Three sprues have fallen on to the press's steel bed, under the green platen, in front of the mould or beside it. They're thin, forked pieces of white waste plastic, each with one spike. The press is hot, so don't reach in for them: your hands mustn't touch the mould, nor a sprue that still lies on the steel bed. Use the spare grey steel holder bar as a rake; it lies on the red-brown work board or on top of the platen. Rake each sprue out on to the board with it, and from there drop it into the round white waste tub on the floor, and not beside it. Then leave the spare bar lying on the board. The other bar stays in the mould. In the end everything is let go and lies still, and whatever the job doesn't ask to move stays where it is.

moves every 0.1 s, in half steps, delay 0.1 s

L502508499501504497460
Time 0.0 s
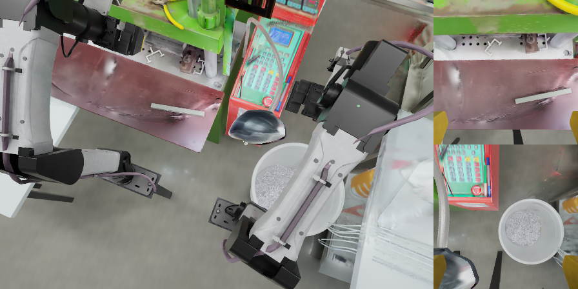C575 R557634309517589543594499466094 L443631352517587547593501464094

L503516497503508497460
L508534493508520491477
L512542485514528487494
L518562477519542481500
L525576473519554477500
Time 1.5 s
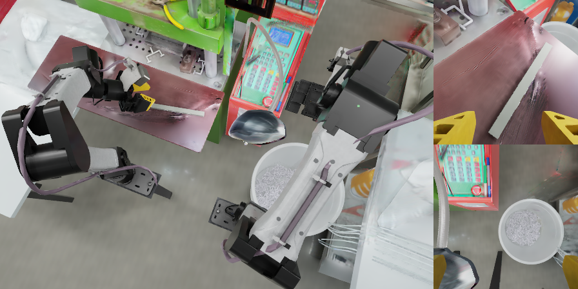C575 R557634309517589543594499466094 L451690340577562517532486406050

L518546498535536478500
L511528501530524482500
L506504506525512485500
L505494509517506488500
L503488509511502490500
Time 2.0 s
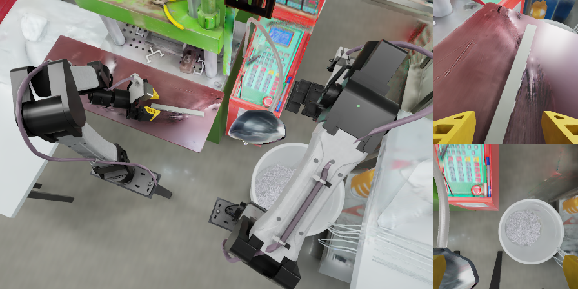C575 R557634309517589543594499466094 L453698338583554509514495401050

L503488509509500490500
L501488510508498491500
L501488510508496491500
L501490508504498494500
L502494506
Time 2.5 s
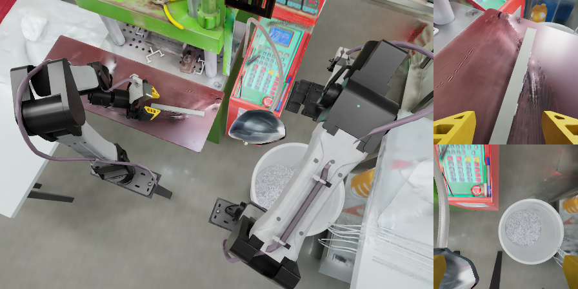C575 R557634309517589543594499466094 L453697339585552511514498401050

L501496504
hold
hold
hold
L497506503
L496512501
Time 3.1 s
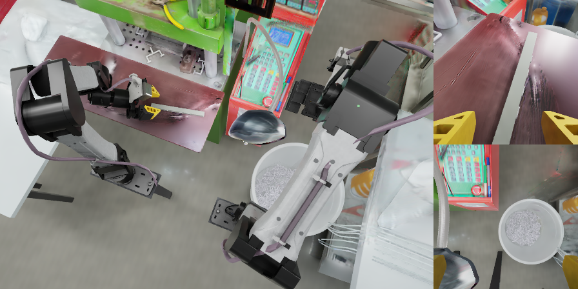C575 R557634309517589543594499466094 L454697339586551511514498401050

L491528503500498500500
L487542504
L491544499
L497538492
L501526489
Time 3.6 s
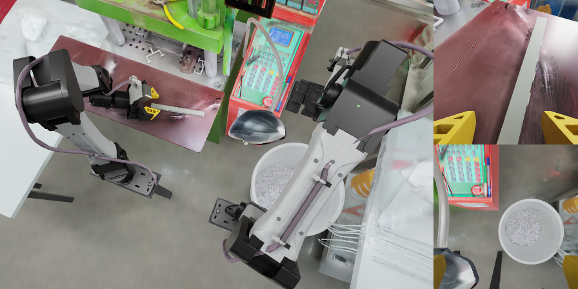C575 R557634309517589543594499466094 L452704341586550512515499401050

L501518489
L501510489
L501506491
L501506491
L501506491
L501506491
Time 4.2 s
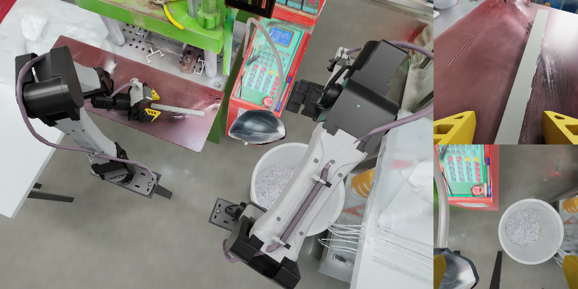C575 R557634309517589543594499466094 L452706340586550512515499401050

L502504493
L499502496
hold
hold
hold
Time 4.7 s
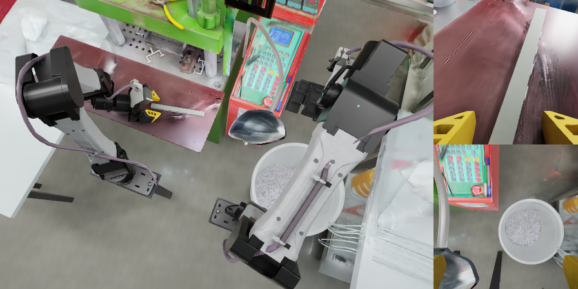C575 R557634309517589543594499466094 L452706340586550512515499401050

hold
L499502498500500500460
L500502500500500500460
L502502499500500500473
L499502498499500503486
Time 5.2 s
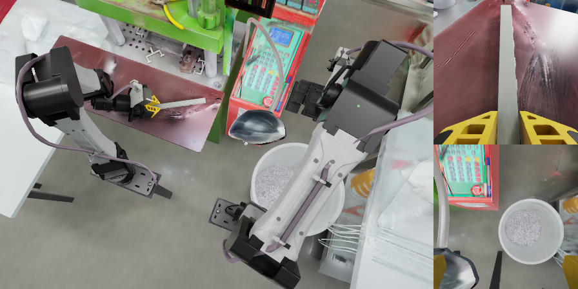C575 R557634309517589543594499466094 L452706340586550513515500401015

L499502498499500503486
L499502498499500503486
hold
hold
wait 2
L503492490494500500490
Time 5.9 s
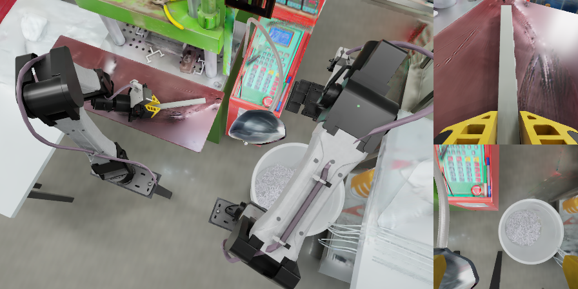C575 R557634309517589543594499466094 L452706340586550513515499401015

L505482484489500499490
L506456479485500501490
L506432485489500499490
L503404503500500500490
L504382524511498496490
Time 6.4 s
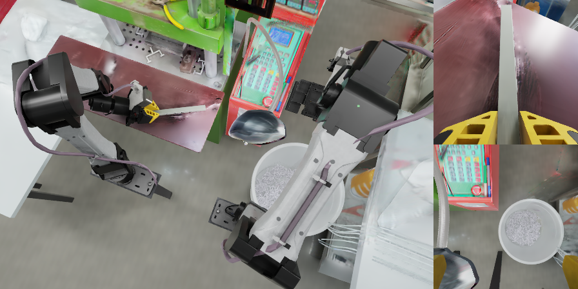C575 R557634309517589543594499466094 L452700331584554502514482403015

L502374567535482505490
L504376592554468511490
L517384568534452506490
L532398521499440492490
L544422485477434482490
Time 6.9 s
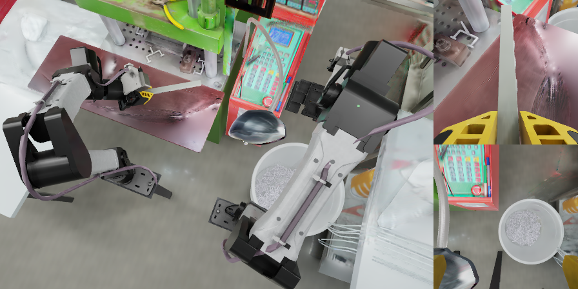C575 R557634309517589543594499466094 L451681342571562533532513406015

L541430484473430482490
L536430488473428482490
L533434493473424484490
L529438499476422485490
L525434504479418488490
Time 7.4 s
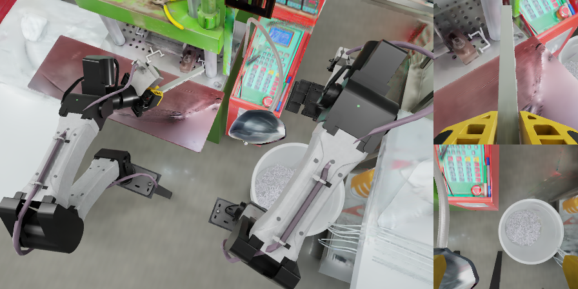C575 R557634309517589543594499466094 L461673336556567548565500424015

L524428526484416491490
L530416551491416492490
L522436573498432494490
L512462580499452498490
L502474563502470499490
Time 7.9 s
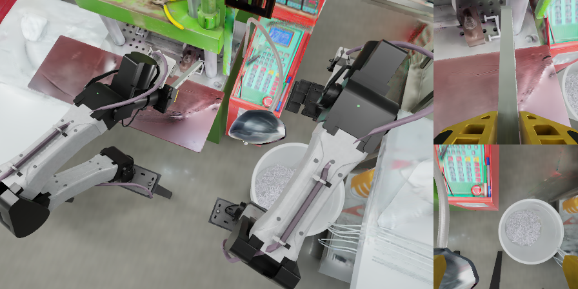C575 R557634309517589543594499466094 L467672340531579553589495455015

L507470546504486499490
L508454535511492494490
L509446533515496493490
L510444528516496490490
L510446528514498491490
